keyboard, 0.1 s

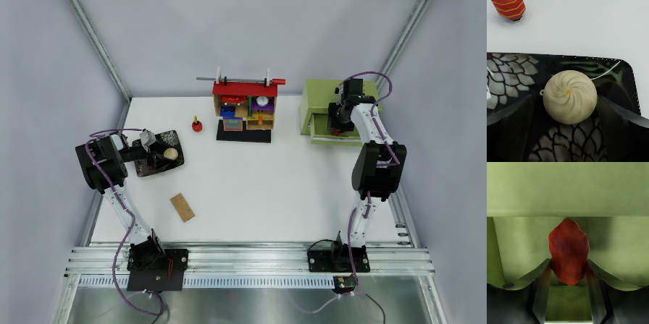R 348 826 642, 3 88 48, 100 0 -7, 40. L -328 920 596, 88 29 38, 40 0 -92, 72. Camera 951, -1 86 51, 100 1 0

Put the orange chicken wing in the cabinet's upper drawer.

R> f1 x5 L> d1 f1 s1
